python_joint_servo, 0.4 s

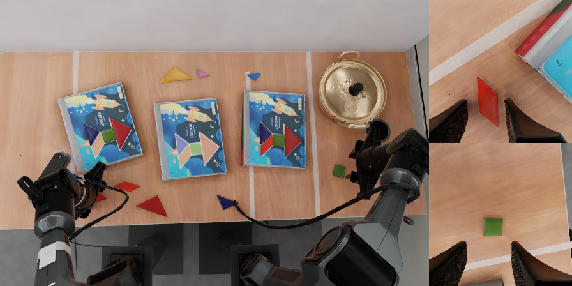R joints -44 103 -71 0 66 60, 242 -377 77, -2 1 -100, -97 23 2, 44. L joints 24 80 -33 0 48 -37, 170 235 18, -2 -1 -100, 88 -47 -1, 39. Camera 146 5 853, 19 -7 -98, 1 -100 7
right.servo_j([-0.771, 1.796, -1.241, -0.005, 1.146, 1.052])
right.gripper.move(0.044)
left.servo_j([0.414, 1.400, -0.580, -0.002, 0.841, -0.646])
left.gripper.move(0.039)

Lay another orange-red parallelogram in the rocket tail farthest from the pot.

right.gripper.move(0.045)
left.servo_j([0.410, 1.417, -0.563, -0.003, 0.806, -0.653])
left.gripper.move(0.038)
